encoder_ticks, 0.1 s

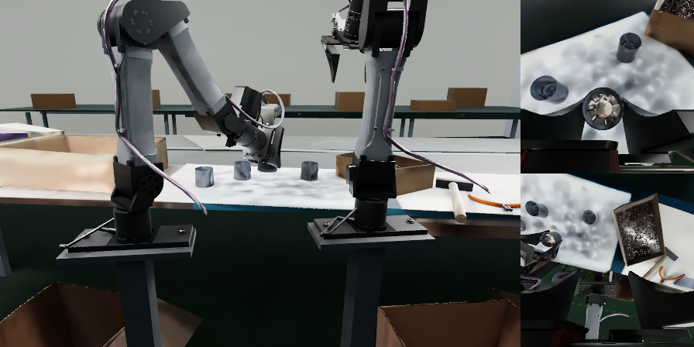R joints -11 85 110 -88 -6 -11, 269 -271 307, 47 1 -88, 3 -100 0, 87. L joints -48 92 36 31 -8 -3, 300 -67 76, 71 -57 -41, -63 -78 -1, 54. Camera -565 52 286, 96 -10 -27, -11 -99 0
1928,3012,3304,1044,1983,1924,87,1505,3098,2458,2405,1954,2010,54

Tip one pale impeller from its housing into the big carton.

1928,3012,3304,1044,1983,1924,87,1505,3077,2459,2405,1955,2009,44
